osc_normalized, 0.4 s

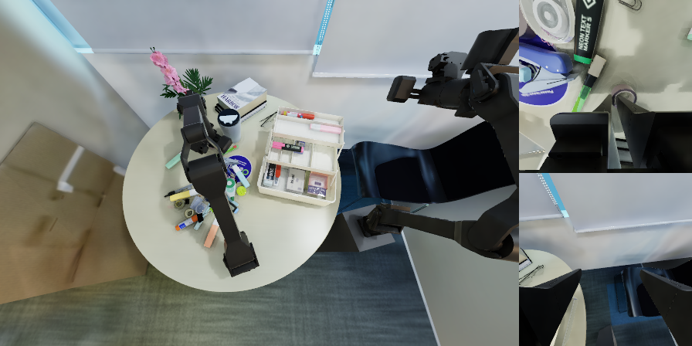R 328 -360 285, 71 -27 -64, -38 -93 -2, 86. L 463 268 30, 8 -8 -99, 70 71 0, 5. Camera 12 182 652, 41 -10 -91, -23 -97 1

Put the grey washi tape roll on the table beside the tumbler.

[0.000, 0.000, 0.000, 0.000, 0.000, 0.000, -1.00, 0.001, 0.002, -0.034, 0.000, 0.000, 0.000, 1.00]
